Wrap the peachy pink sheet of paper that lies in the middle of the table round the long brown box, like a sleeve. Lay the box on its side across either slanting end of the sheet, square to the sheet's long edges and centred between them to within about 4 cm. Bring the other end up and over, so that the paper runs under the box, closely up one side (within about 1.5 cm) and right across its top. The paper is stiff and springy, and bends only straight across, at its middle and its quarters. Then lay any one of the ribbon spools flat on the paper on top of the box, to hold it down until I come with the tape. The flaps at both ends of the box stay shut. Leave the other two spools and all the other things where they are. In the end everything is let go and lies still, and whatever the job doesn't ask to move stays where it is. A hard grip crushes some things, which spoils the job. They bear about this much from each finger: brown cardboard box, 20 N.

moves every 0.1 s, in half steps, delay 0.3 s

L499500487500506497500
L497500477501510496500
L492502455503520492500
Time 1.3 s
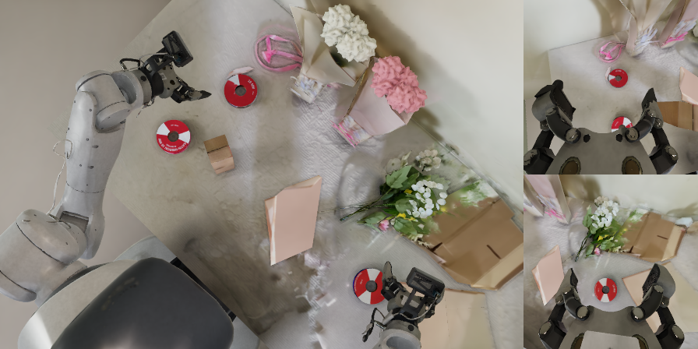C583 R586791230536558573589501455121e502783143 L462783347568557545553503416121e395780251

L489504435503528489500e430490471
L484514429503530489494e414482469
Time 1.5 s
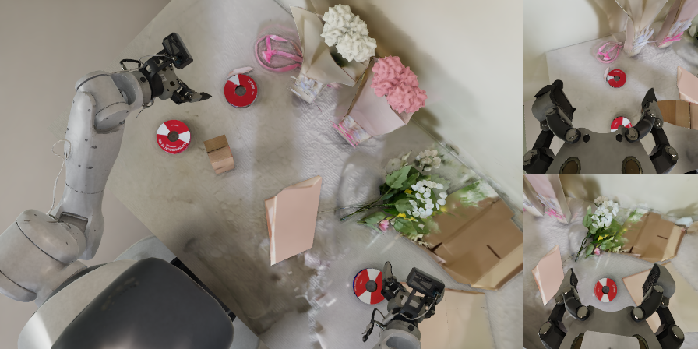C583 R586791230536558573589501455121e502783143 L463783345570556543551503414121e394780250

L485520428504532490494
L488518453500520494500
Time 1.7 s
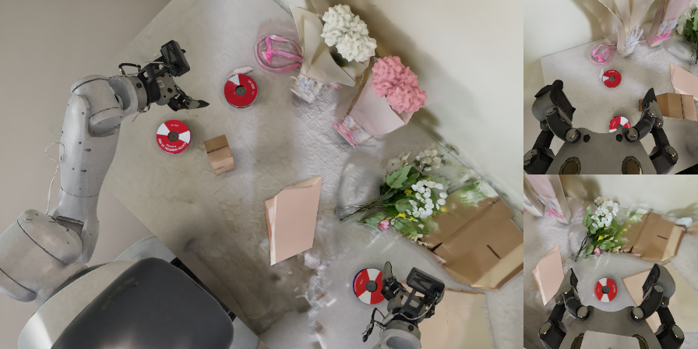C583 R586791230536558573589501455121e502783143 L463783340576552538543502410121e390779248

L488524456499514493495e448480478
L491528442500520486500e444476468
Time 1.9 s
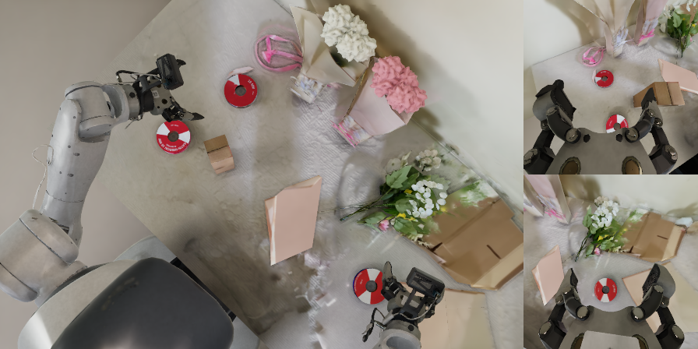C583 R586791230536558573589501455121e502783143 L462783332583548529532502405118e382778245

L488540442499518490500
L489542449500510489493
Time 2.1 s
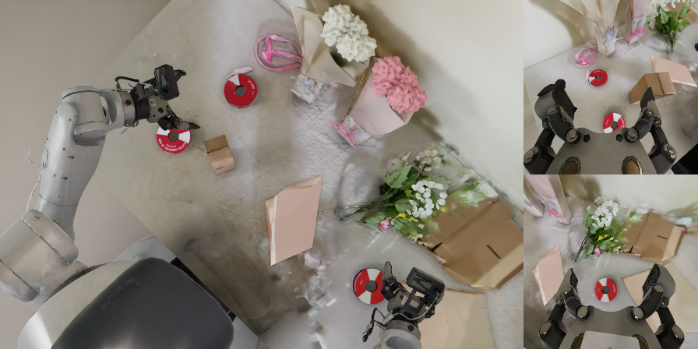C583 R586791230536558573589501455121e502783143 L461785327586545524526501403115e378777242

L491542445500504483494e454472456
L488552436497504483500e450466457
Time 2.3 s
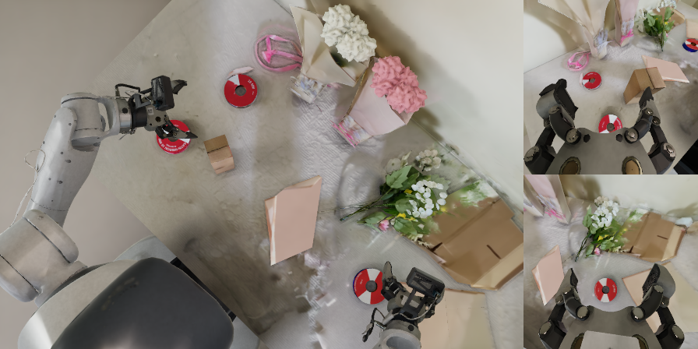C583 R586791230536558573589501455121e502783143 L461787321590540518519501402112e373775239

L487558438499500482492
L489560443500494477493
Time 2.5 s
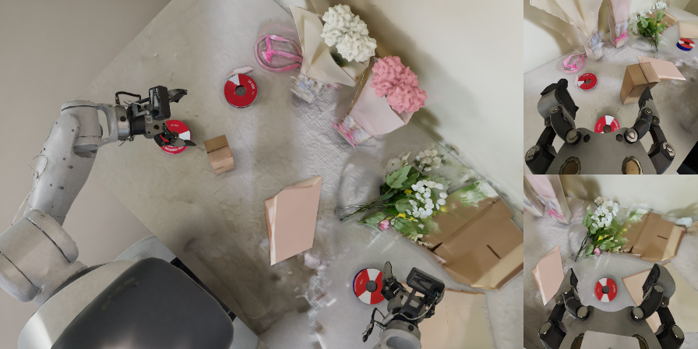C583 R586791230536558573589501455121e502783143 L460791315593532516516501401107e369772234

L495550452497492480495e485480462
L495544460500490480500e463474485
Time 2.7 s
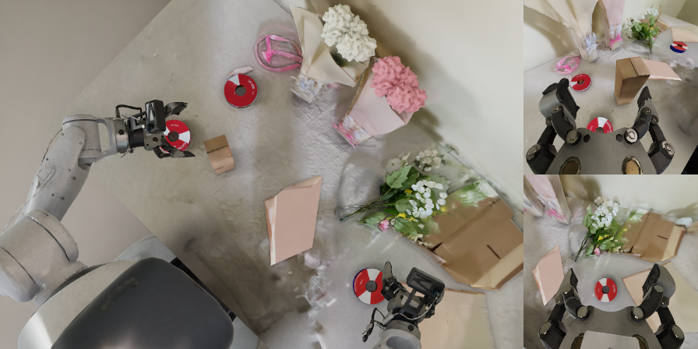C583 R586791230536558573589501455121e502783143 L459795311595527515515501401106e367770230

L493542459503494480500
L493544462500494483500
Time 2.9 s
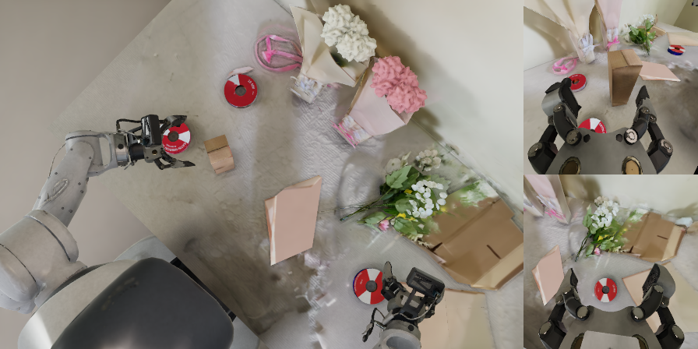C583 R586791230536558573589501455121e502783143 L459799306597519518518501402101e367769224

L496534476500492489500e487492501
L497526480500492492500e486492503
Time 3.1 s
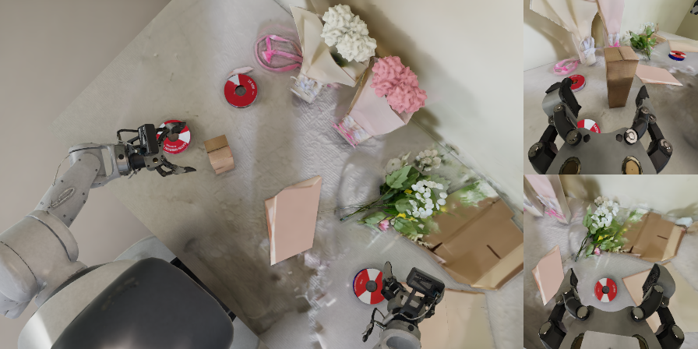C583 R586791230536558573589501455121e502783143 L458803303597511522522501402100e364767223

L497520480500496494500
L499518484500496494500
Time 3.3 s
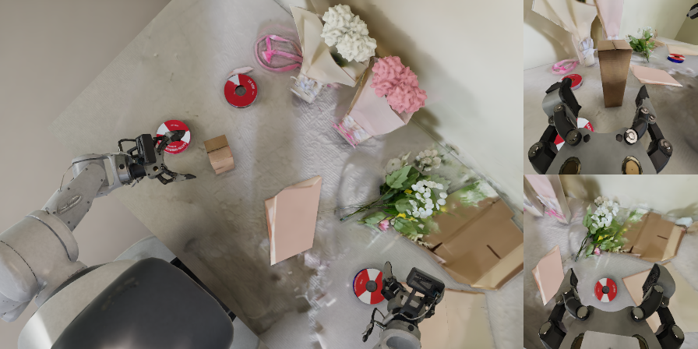C583 R586791230536558573589501455121e502783143 L458807300597504526526500403100e363766222

L497512491
L499512493499496499500
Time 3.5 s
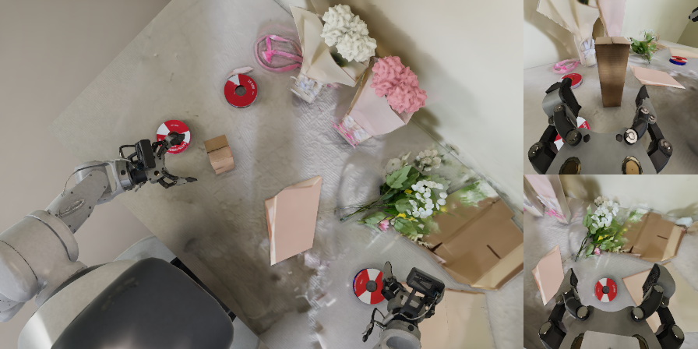C583 R586791230536558573589501455121e502783143 L457808298596501527527500404100e363766222

L500510494
L499512490500494500500
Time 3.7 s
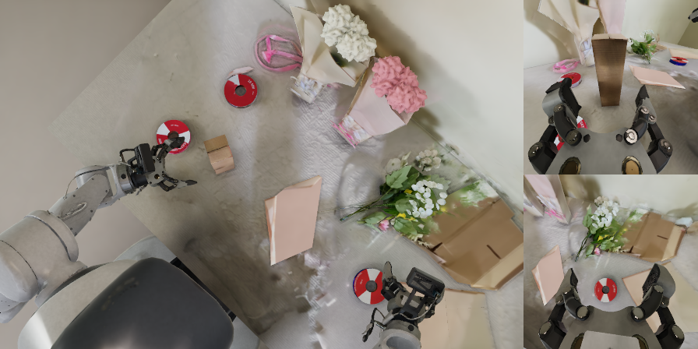C583 R586791230536558573589501455121e502783143 L457809297596500528528500404100e363766222

L497514491500492500500
L499510490
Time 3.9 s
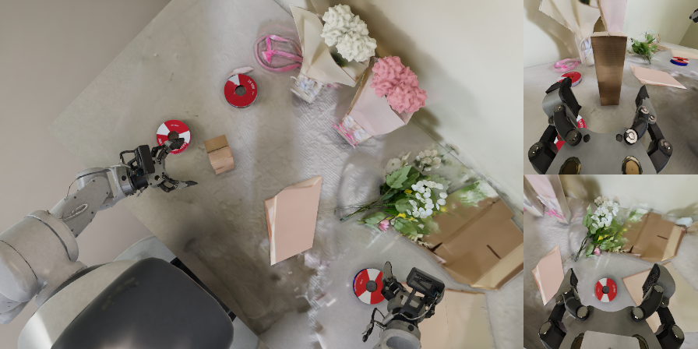C583 R586791230536558573589501455121e502783143 L457810296596499530530499404100e364766221

L500506494
hold
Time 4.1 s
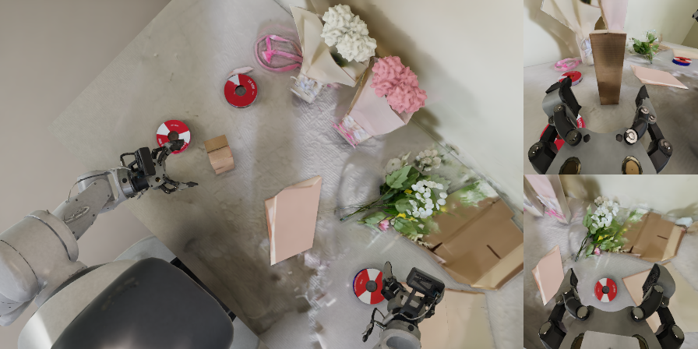C583 R586791230536558573589501455121e502783143 L457811296595499532532500405100e364766220

hold
hold
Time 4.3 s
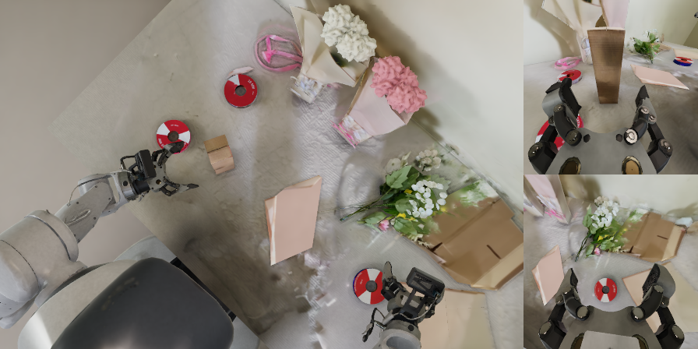C583 R586791230536558573589501455121e502783143 L457812295594499533533500406100e364766219

hold
L508502503
L517504506
L534506512500500500495
L544510516500500500495
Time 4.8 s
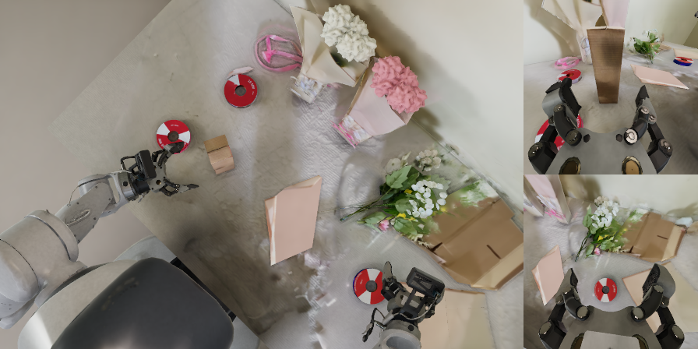C583 R586791230536558573589501455121e502783143 L457812295594499533533499406100e365766219

L531504512501500499490
L527502510501500499490
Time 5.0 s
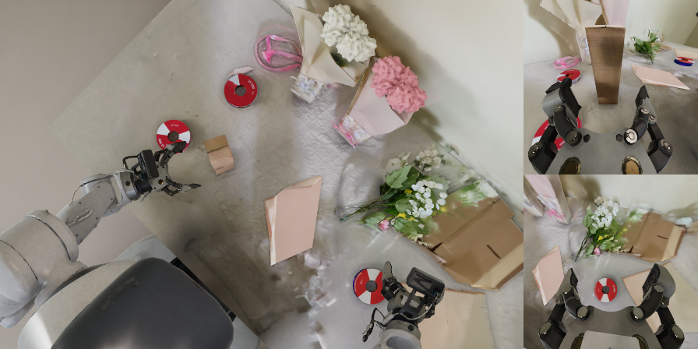C583 R586791230536558573589501455121e502783143 L459813296594499533533499406100e366767220

L530506510500500500490
L530504510500500500492
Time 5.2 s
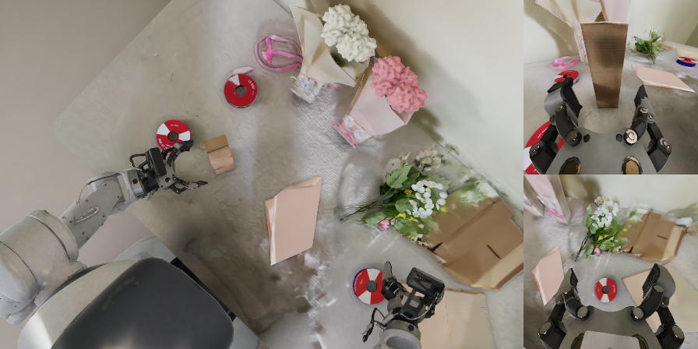C583 R586791230536558573589501455121e502783143 L463814297594499533533499406095e368769221

L524502510500500500490
L520502509500500500490
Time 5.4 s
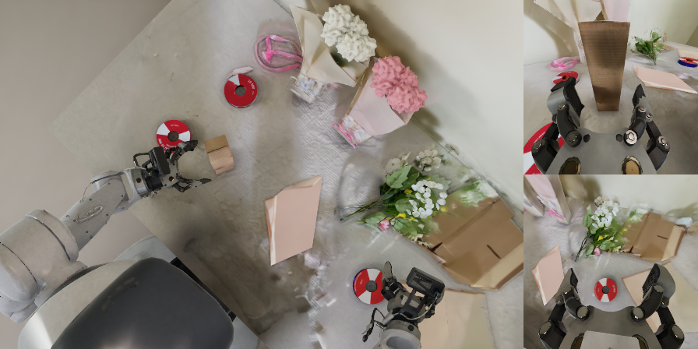C583 R586791230536558573589501455121e502783143 L465815298594499533533499406088e370770222

L518500507501500499491
L514502506500498500495
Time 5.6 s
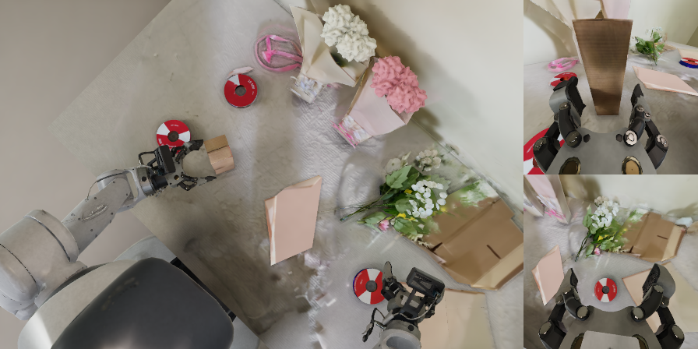C583 R586791230536558573589501455121e502783143 L468815299594499533533499406083e371771223

L514500506500500500491
L514500506500500500493
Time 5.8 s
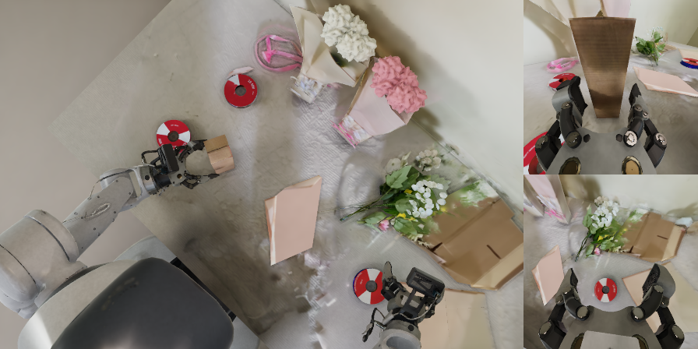C583 R586791230536558573589501455121e502783143 L470815300594499533533500406075e373772224

L514500506501500499495
L511500503
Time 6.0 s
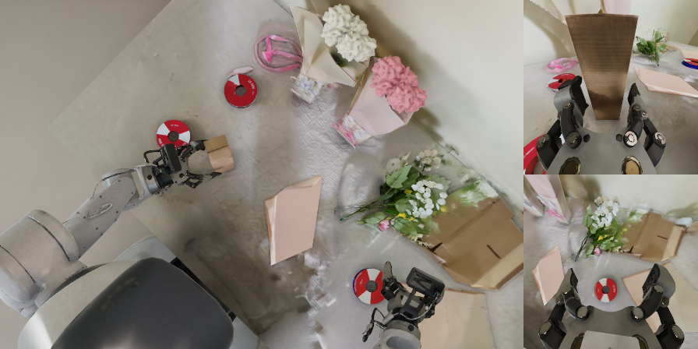C583 R586791230536558573589501455121e502783143 L471816300594499533533499406072e374772224

L506498503500500500495
L503498503500500500495
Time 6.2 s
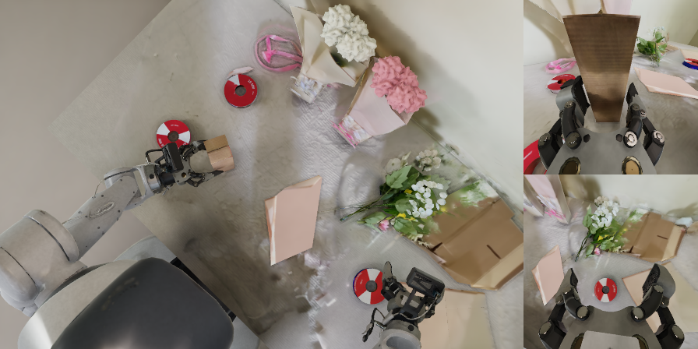C583 R586791230536558573589501455121e502783143 L472816300594499533533500406068e374773224

L501498501500500500490
L501498501500500500490
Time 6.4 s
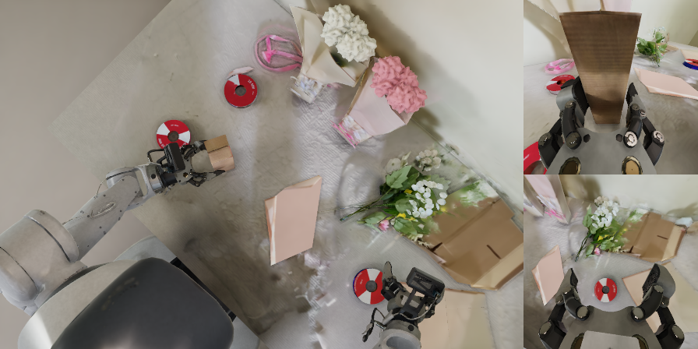C583 R586791230536558573589501455121e502783143 L473816300594499533533500406066e375773225

L501498501500500500490
L501498501500500500495
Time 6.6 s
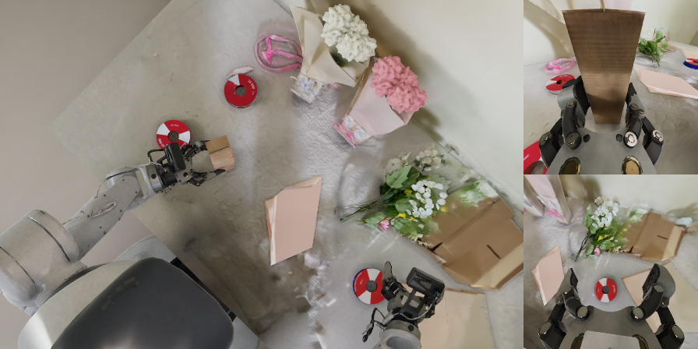C583 R586791230536558573589501455121e502783143 L473816300594499533533500406063e375773225

L501498501500500500495
L501498501500500500495
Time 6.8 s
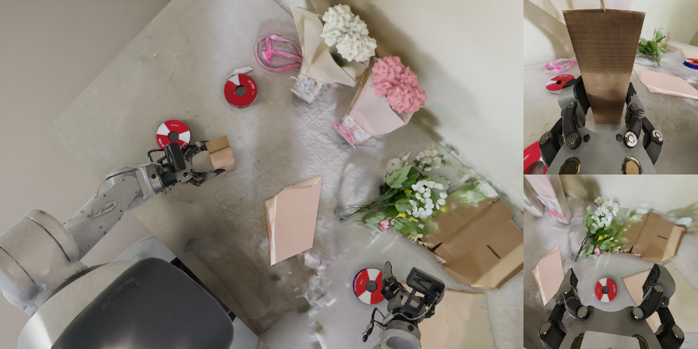C583 R586791230536558573589501455121e502783143 L473816300594499533533500406062e375773225

L500498503499500499505
hold
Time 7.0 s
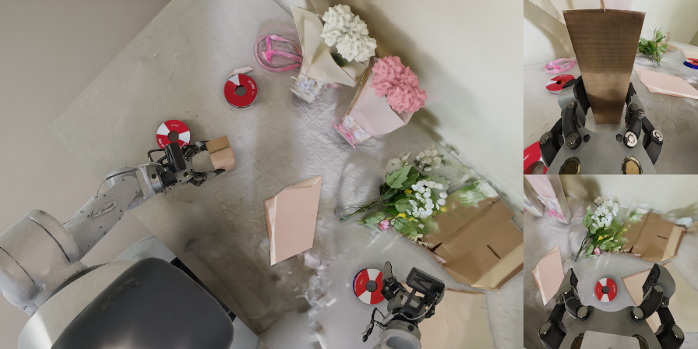C583 R586791230536558573589501455121e502783143 L473816300594500533533500406062e375773225

hold
hold
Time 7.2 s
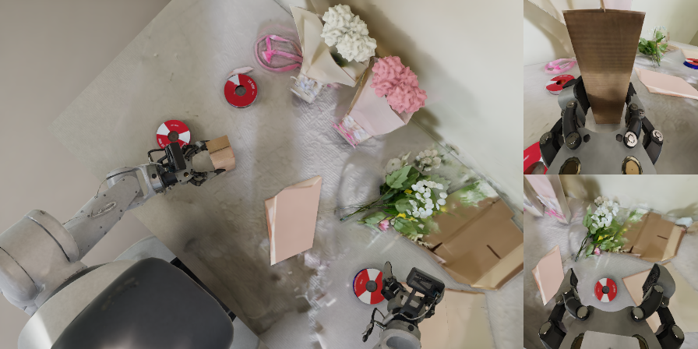C583 R586791230536558573589501455121e502783143 L473816301594499533533499406062e375773225

hold
L500492500
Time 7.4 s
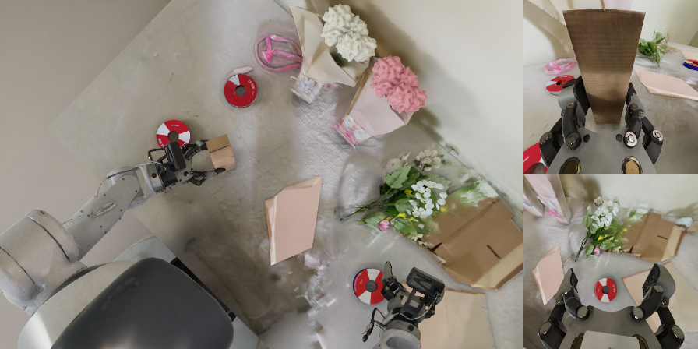C583 R586791230536558573589501455121e502783143 L473816301594499533533499406062e375773225

L500482500
L503472500500506506500
L506468500500510511500
L510468507501516518500
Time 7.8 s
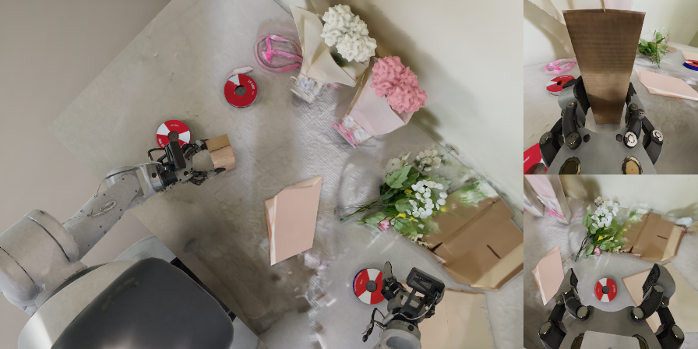C583 R586791230536558573589501455121e502783143 L474814301594499533533499406062e375773224

L514476509501522524500
L518476513503522525500
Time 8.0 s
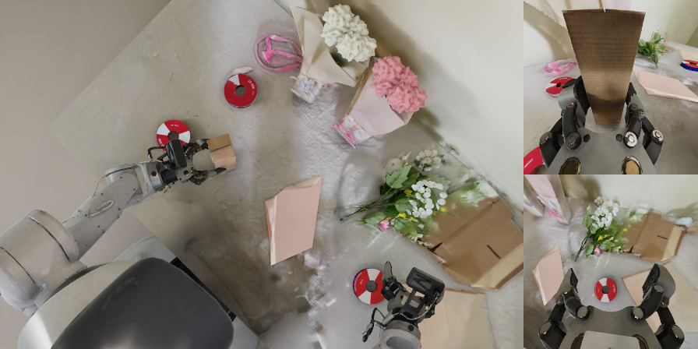C583 R586791230536558573589501455121e502783143 L474812301595502531531499405062e374773224

L522476514503522525500
L525478512502522528500e476498579
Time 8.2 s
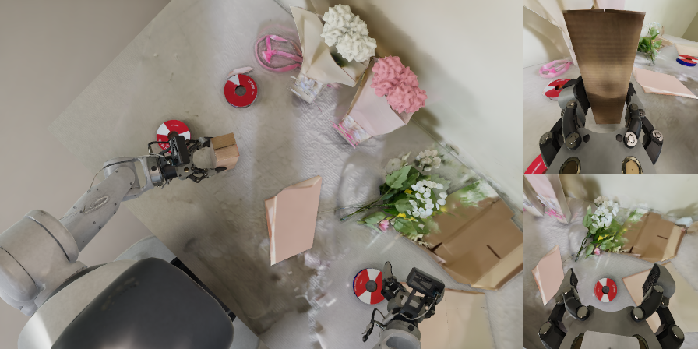C583 R586791230536558573589501455121e502783143 L476810301597513522522501402062e373773227

L528478514504522527500e473494596
L532484505505526528500
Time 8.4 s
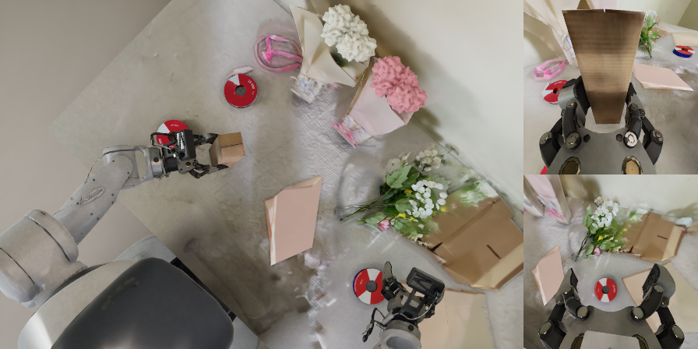C583 R586791230536558573589501455121e502783143 L478808302596523514514502401062e372773232

L535484502505524528500
L538482505507520530500e507490596
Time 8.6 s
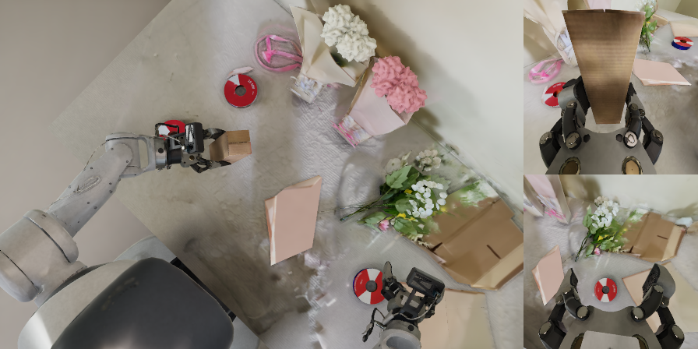C583 R586791230536558573589501455121e502783143 L480807304594532507507504400062e370773240

L540486503507518530500e507482605
L540492498510518533500
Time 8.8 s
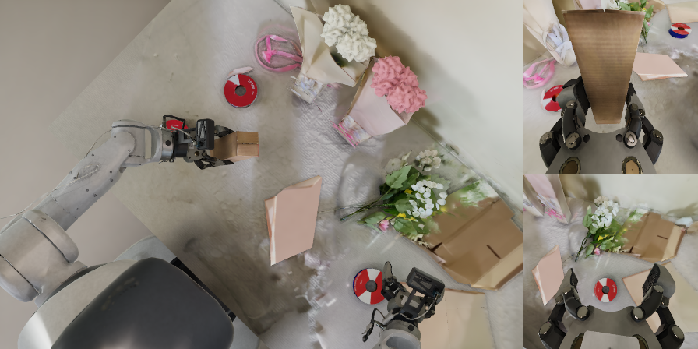C583 R586791230536558573589501455121e502783143 L482807304591540502500505400062e370773246

L542494495510516533500
L547494493508512531500
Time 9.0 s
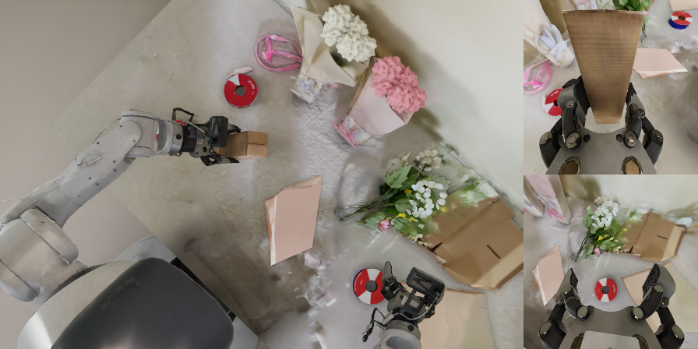C583 R586791230536558573589501455121e502783143 L486805304586550497493506400062e372773255

L548500495507510533500e564490571
L550506488507506533500e574490562
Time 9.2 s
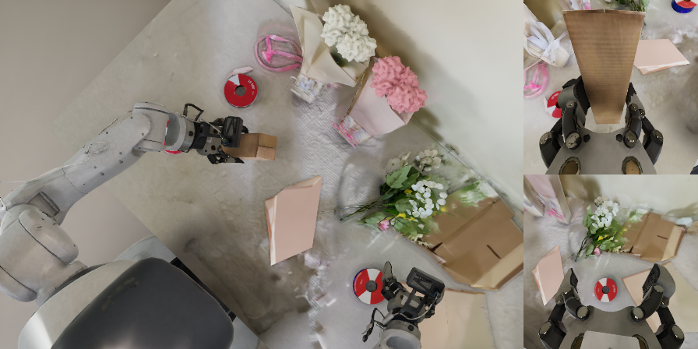C583 R586791230536558573589501455121e502783143 L490806304579561493486507401062e375772264

L547510488509504535500
L550514479507500535500
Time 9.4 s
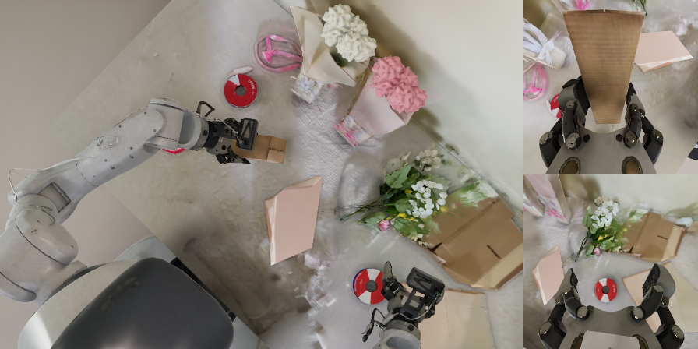C583 R586791230536558573589501455121e502783143 L494806303571570492482507402062e382771270

L553514477505498534500
L551520472504496533500e593480532
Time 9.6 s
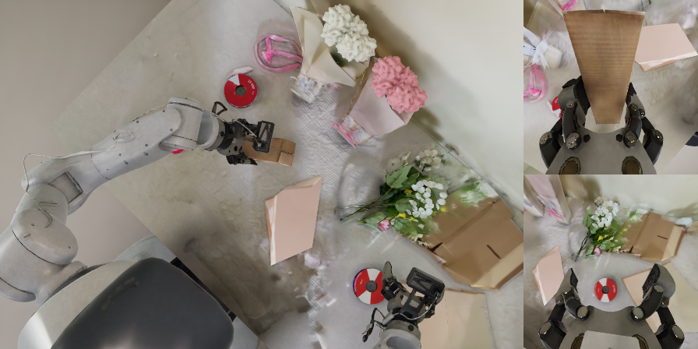C583 R586791230536558573589501455121e502783143 L499808302557582494479507402062e392771277

L551524472504494533500e593470532
L547530474504492535500
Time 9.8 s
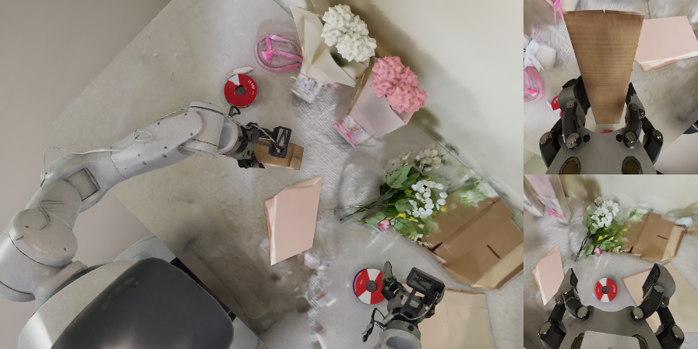C583 R586791230536558573589501455121e502783143 L502809301549587496480506402062e399770279

L548532469502490534500
L547534465501488533500
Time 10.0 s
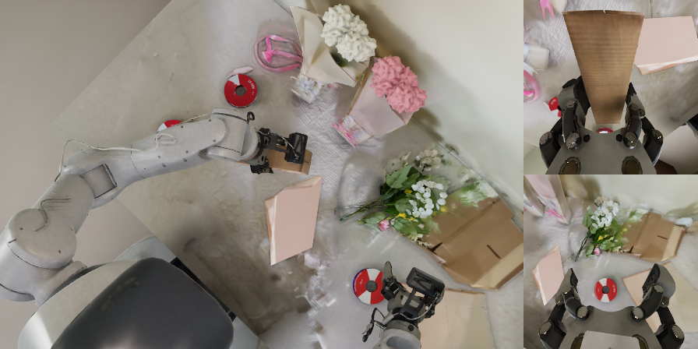C583 R586791230536558573589501455121e502783143 L507812298539592497482505402062e409769281

L543532472501488533500e603432520
L526518486503494520500e566450514
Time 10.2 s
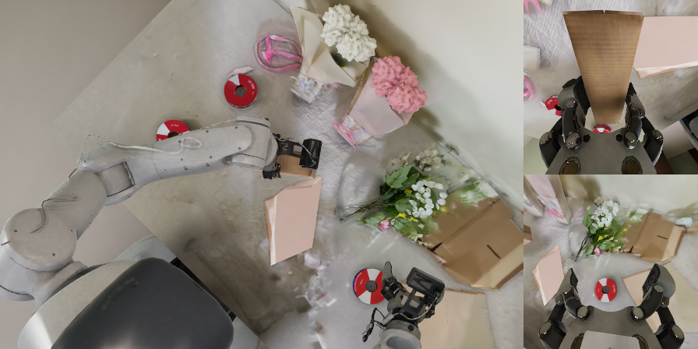C583 R586791230536558573589501455121e502783143 L512815295527596499485503401062e419765283

L523516492503496514500
L521522488501494516500
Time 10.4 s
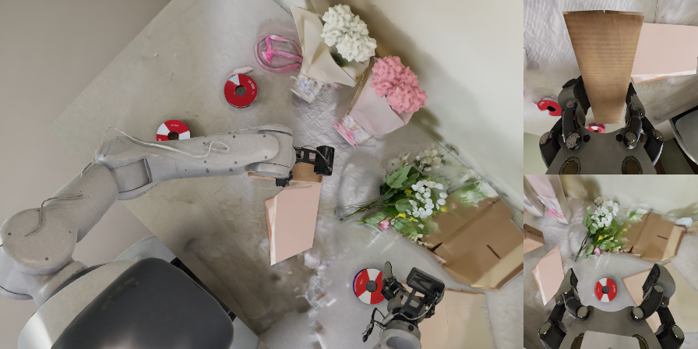C583 R586791230536558573589501455121e502783143 L516819291515599499490501400062e429760285

L521520479500494514500
L517516486501496507500e537474492
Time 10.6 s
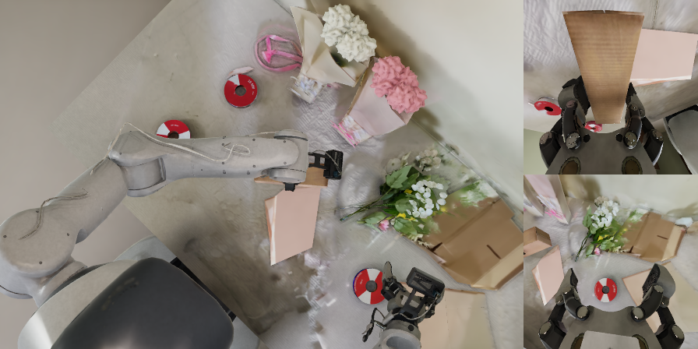C583 R586791230536558573589501455121e502783143 L519821290509600500492501400062e436755286

L514514492e525474500
L511510497
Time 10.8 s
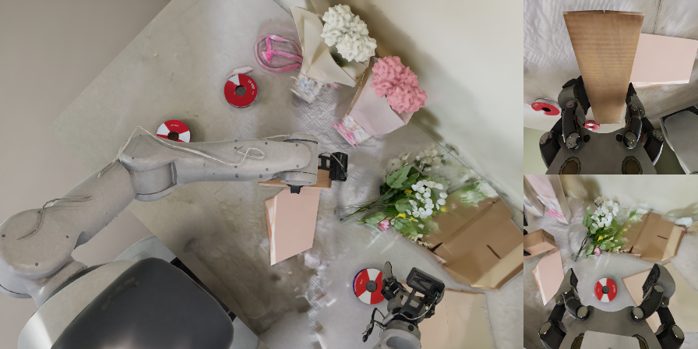C583 R586791230536558573589501455121e502783143 L521823288504600500494500400062e441753283

L509508494500500503500
L506504494
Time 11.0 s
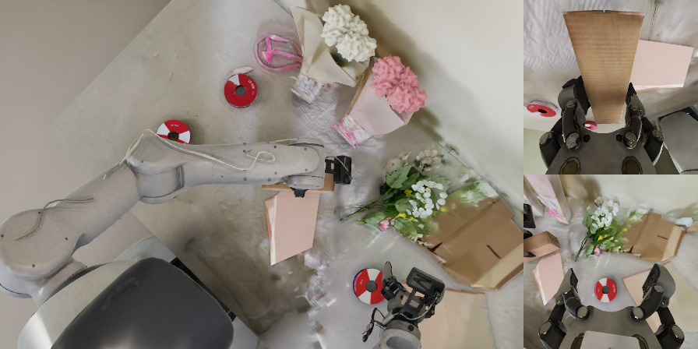C583 R586791230536558573589501455121e502783143 L523825286502600500496500400062e445751282

L506504497
L509506494e511484503
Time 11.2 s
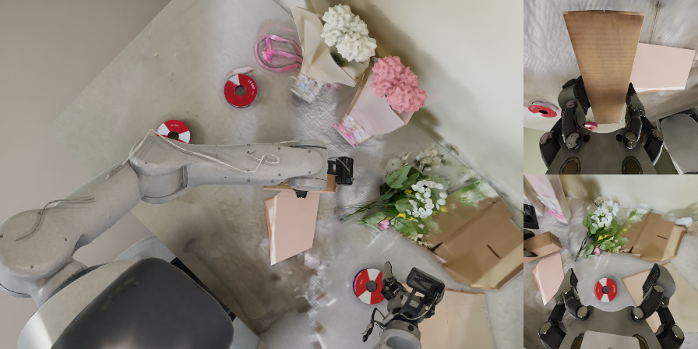C583 R586791230536558573589501455121e502783143 L524826286502600500495500400062e446750282

L509508492e514482503
L506506500
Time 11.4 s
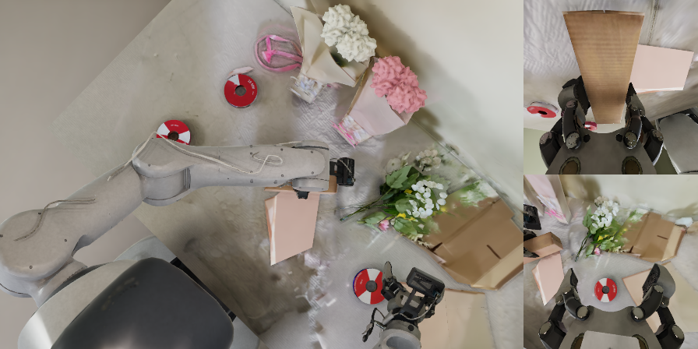C583 R586791230536558573589501455121e502783143 L525826285501600500496500400062e448749281

L503504500
hold
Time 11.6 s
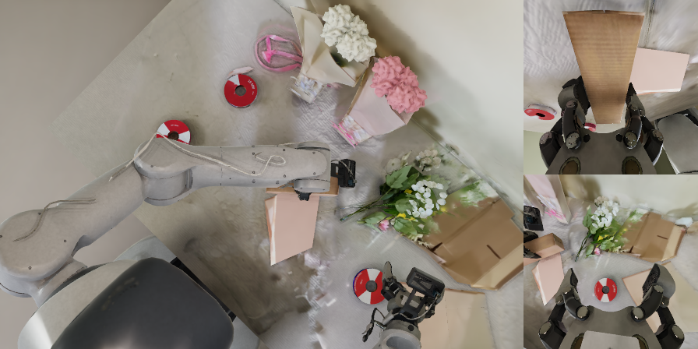C583 R586791230536558573589501455121e502783143 L526827284501600499496499400062e449748281

hold
hold
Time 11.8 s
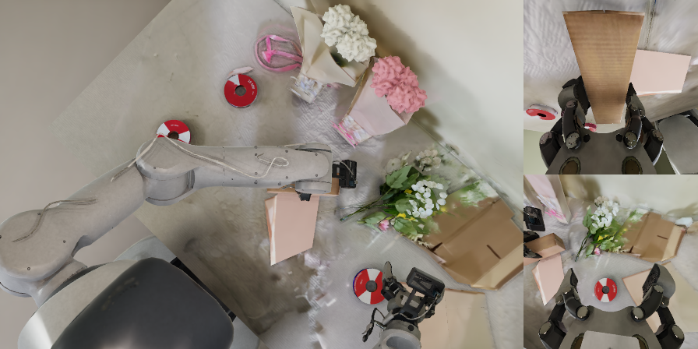C583 R586791230536558573589501455121e502783143 L526827284501600500496500400062e450747281

L499504499
L497508500
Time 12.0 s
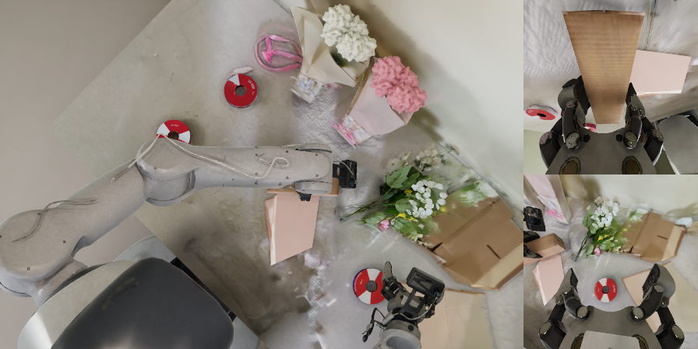C583 R586791230536558573589501455121e502783143 L526828284501600500496500400062e450747281

L494514500
L492520500
L492520500
L492518500e499494507
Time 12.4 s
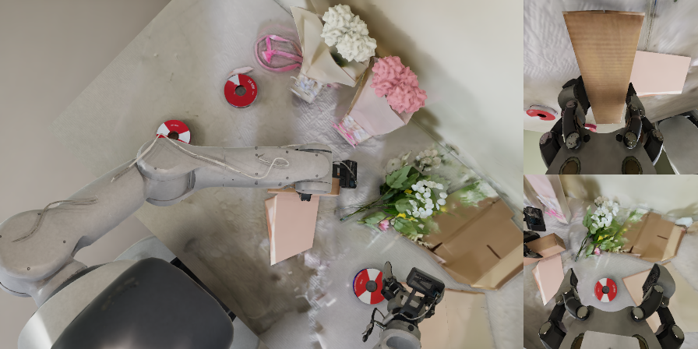C583 R586791230536558573589501455121e502783143 L527828284501600500496500400062e450747281

L493516499e500492508
L491514508
